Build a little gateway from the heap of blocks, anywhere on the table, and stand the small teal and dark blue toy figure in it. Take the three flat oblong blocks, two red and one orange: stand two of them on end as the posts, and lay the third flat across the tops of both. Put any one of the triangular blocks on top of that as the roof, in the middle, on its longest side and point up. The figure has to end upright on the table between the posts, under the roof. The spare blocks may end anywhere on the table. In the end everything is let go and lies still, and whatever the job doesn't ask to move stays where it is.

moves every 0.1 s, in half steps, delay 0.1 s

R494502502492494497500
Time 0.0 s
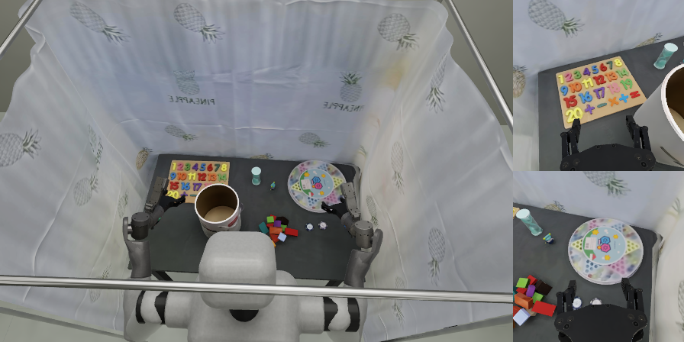C558 R576789395482561577597499523072e571777272 L414789402523558578596501472073e404777276

R490504503483488493500
R485508507479480490472
R479518508475474488472
R472528502475472486482
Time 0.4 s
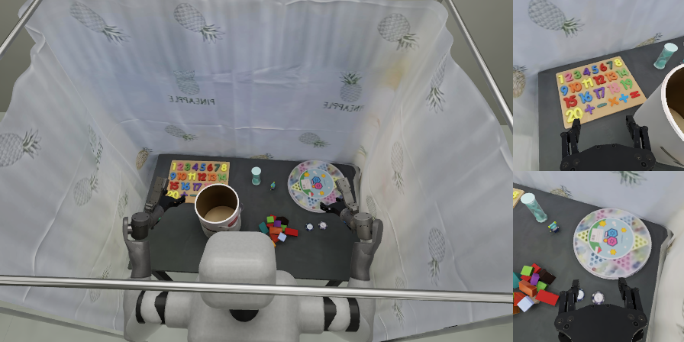C558 R572791395477571567594499534055e581773277 L414789402523558578596501472073e404777276

R468534499477472486500
R459540493477472486500
R457540490479472486500
R453540486481470486500
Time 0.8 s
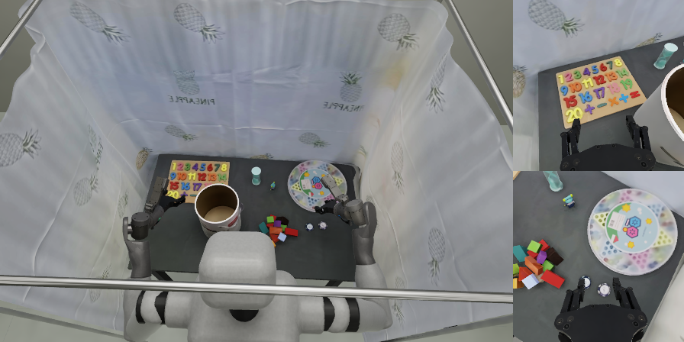C558 R565799393472583548585498553045e592765286 L414789402523558578596501472073e404777276

R450540482481470486500
R446538480483468483500
R444536479485468483500
R467520489493482489500e517472533
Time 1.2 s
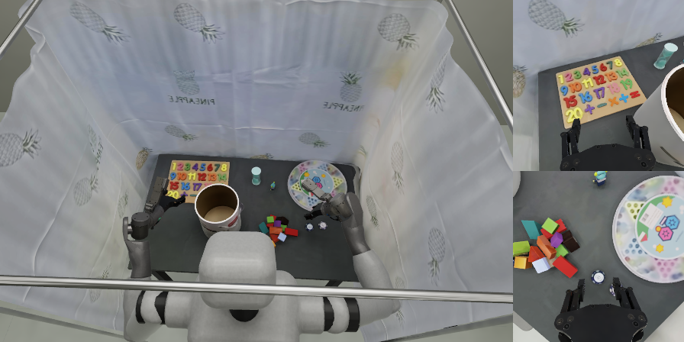C558 R553807389473591530571498570045e597759295 L414789402523558578596501472073e404777276

R469518487493482489500e515468533
R462526479491474483500
R448530474488468481500
R450526476490468481500
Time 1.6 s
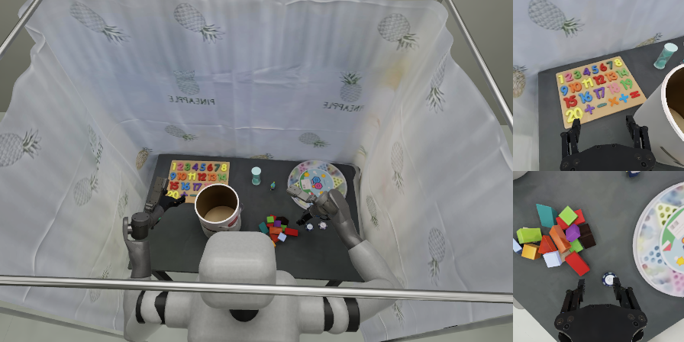C558 R545813385478596519558497581045e599754303 L414789402523558578596501472073e404777276

R471512488495480488500e502470542
R475512490495482488500e502466544
R485514489494478480500
R479512490495480484500
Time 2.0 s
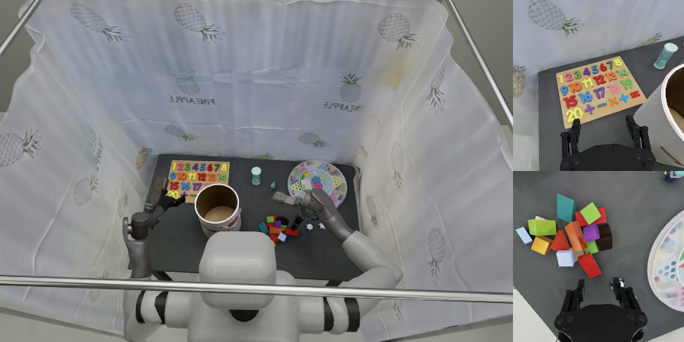C558 R538817381486598510543497590045e598749312 L414789402523558578596501472073e404777276

R483510493497482486500
R487512491497480484500
R487510491497480484500e490464543
R494504499499490492500e497464532
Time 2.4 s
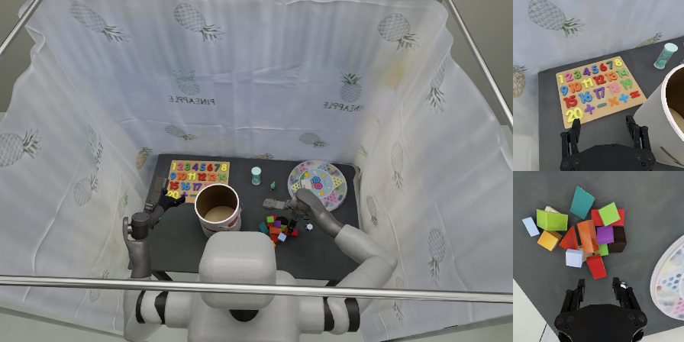C558 R535820378495600505530496595045e595745319 L414789402523558578596501472073e404777276

R504502504501488488500
R506508500499484482500
R500510496497480482500
R504508502499482484500
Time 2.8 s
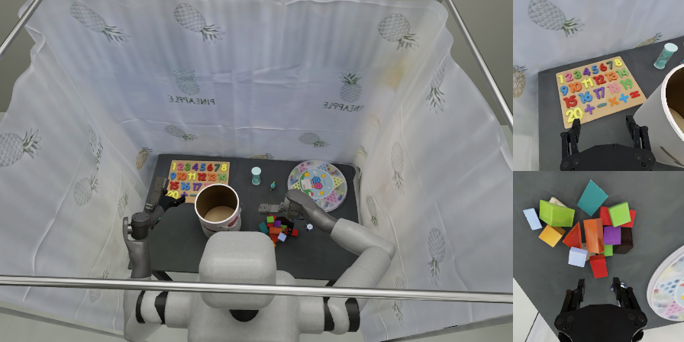C558 R535821377504600504519495598045e593739326 L414789402523558578596501472073e404777276

R510508503499484484500e481458538
R508504501499488488500e487458533
R509496509501494492500
R502498506
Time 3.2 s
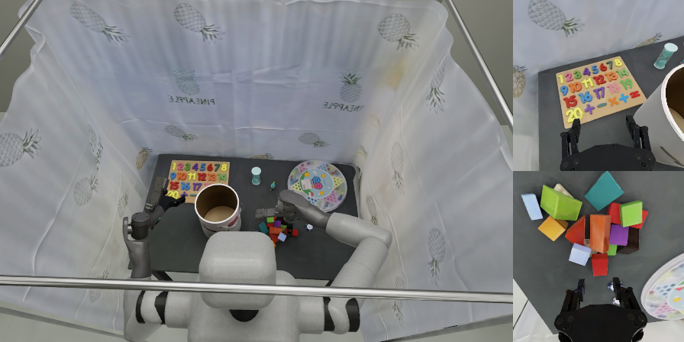C558 R536823377513599503509495599045e590733331 L414789402523558578596501472073e404777276

hold
hold
hold
R502524502
R502550504500498502500
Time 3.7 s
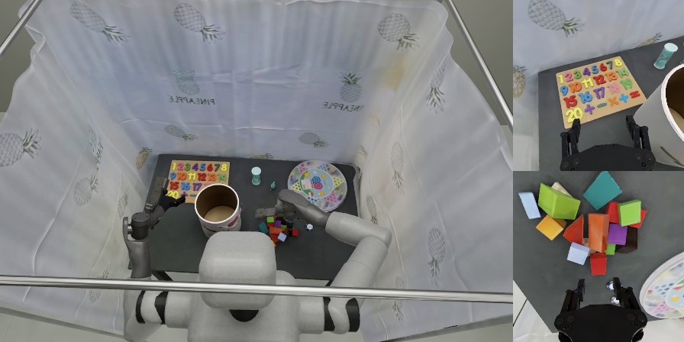C558 R536823378513599504509495599045e589733332 L414789402523558578596501472073e404777276

R504558498
R504550496
R502534498
R500526498e494504502
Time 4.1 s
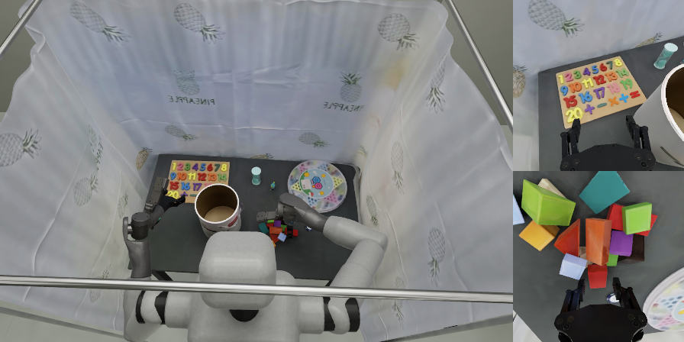C558 R537833378512599504508495600045e587738331 L414789402523558578596501472073e404777276

R500516500e496498504
R502510502
R502504502500500502469
R500502500498500502469
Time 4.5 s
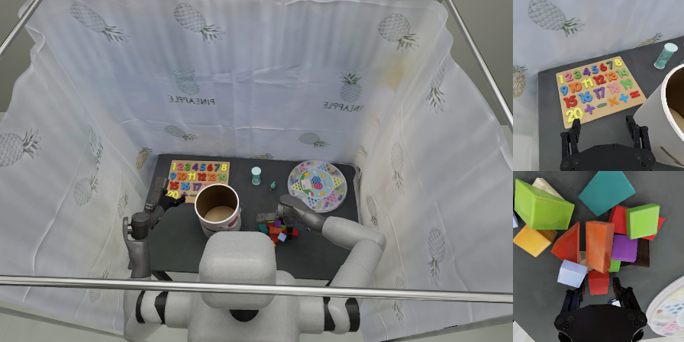C558 R537836378512599504508495600040e586739331 L414789402523558578596501472073e404777276

R502502500500500500480
R500500500500500500486
R500500500500500500486
R500500498500500500486
R500492498
R500484498
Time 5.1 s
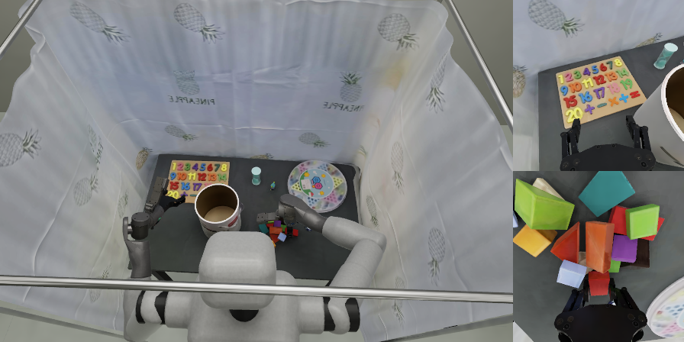C558 R537836378511599503508496600029e587739331 L414789402523558578596501472073e404777276

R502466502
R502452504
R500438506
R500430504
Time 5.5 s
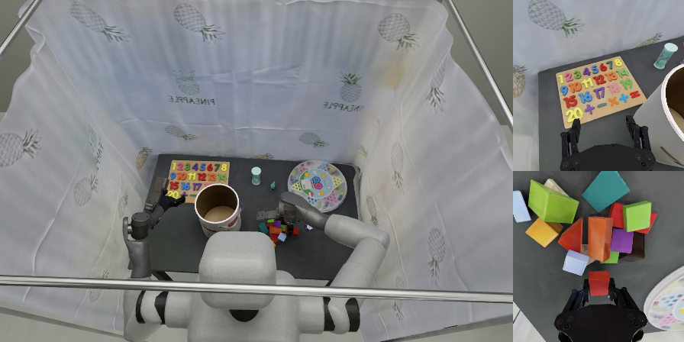C558 R537829377511599503508496600029e589735331 L414789402523558578596501472073e404777276

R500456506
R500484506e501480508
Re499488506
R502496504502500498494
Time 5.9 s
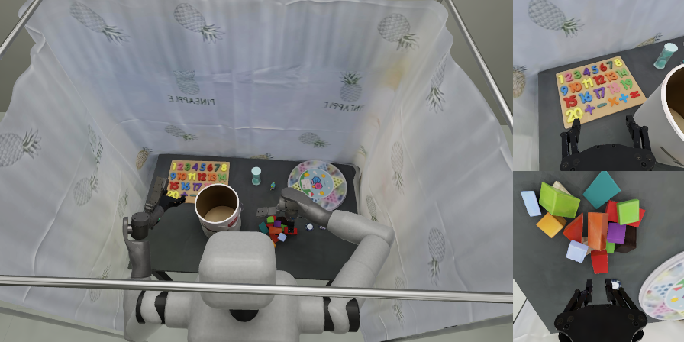C558 R537822378511599503508496600018e590730332 L414789402523558578596501472073e404777276

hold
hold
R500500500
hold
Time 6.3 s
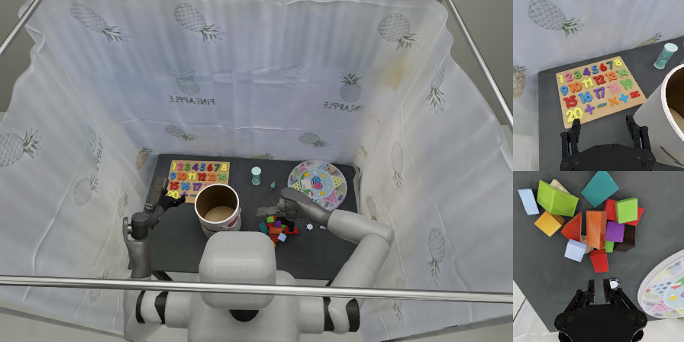C558 R537822378512599504508495600015e590729333 L414789402523558578596501472073e404777276

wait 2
R498500500504492500530
R496498500508486499530
R496502500508484499519
R496506500508482499500
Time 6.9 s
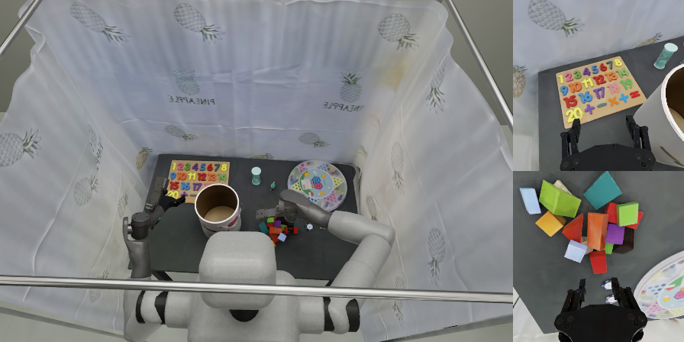C558 R536821378512599508502492600042e591729332 L414789402523558578596501472073e404777276

R500506498504490500500
R502504496
hold
hold
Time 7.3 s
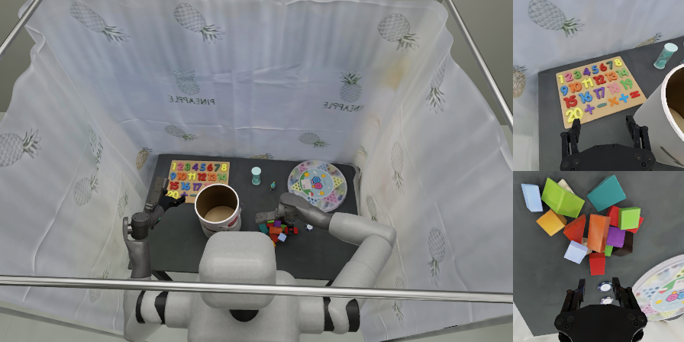C558 R535822378511599511496489599044e591729332 L414789402523558578596501472073e404777276

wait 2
R504528502
R504552506498500502500
R504556502
R504548502
R500536502
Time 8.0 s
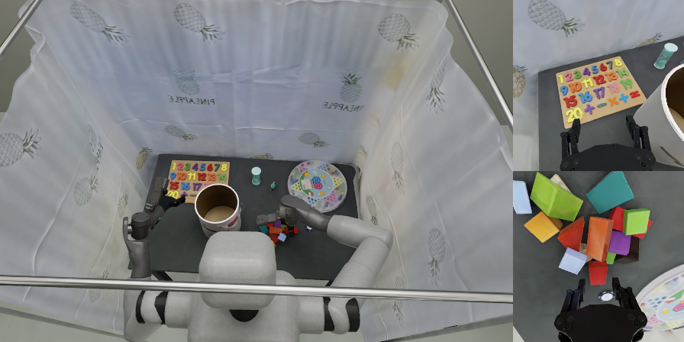C558 R536831379510599511495489599044e590733331 L414789402523558578596501472073e404777276

R500526502
R500516502
R500510500
R498506500500500500471
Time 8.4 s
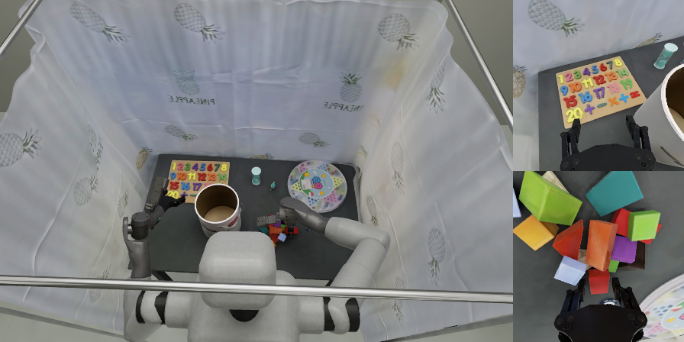C558 R537835380510599511496490599044e589736331 L414789402523558578596501472073e404777276

R498502502500498500471
R500500502500500500481
R500500502500500500486
R500500502500500500486
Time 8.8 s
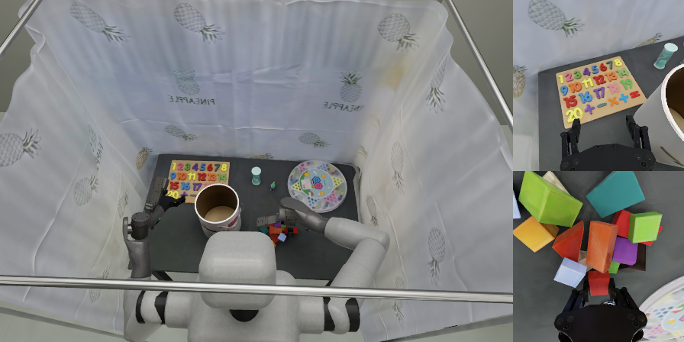C558 R536836380510599511495490599029e589736331 L414789402523558578596501472073e404777276

R500500500500500500486
R500492500
R500484500
R500464502
R500450502
R500436504
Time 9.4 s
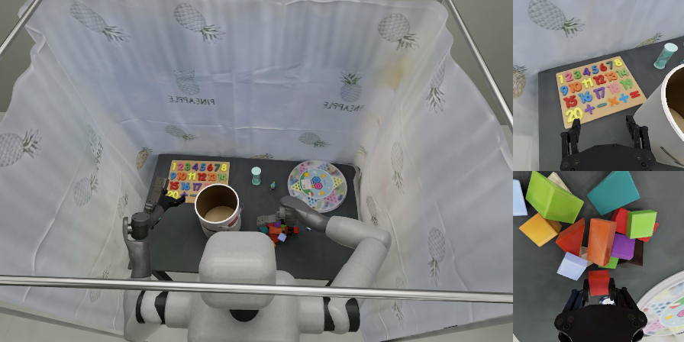C558 R536831379510599510495490599029e590734331 L414789402523558578596501472073e404777276

R500430502
R500456504
R500484504
hold
